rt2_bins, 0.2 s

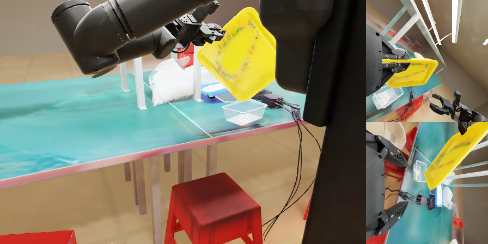R 263 -320 213, 77 25 -58, 29 -96 -4, 108. L 408 -5 365, 42 -91 -7, -71 -28 -65, 11. Camera -486 532 448, 85 -37 -38, -40 -92 0

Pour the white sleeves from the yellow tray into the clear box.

0 128 128 128 128 128 128 0 129 128 129 128 128 128 255
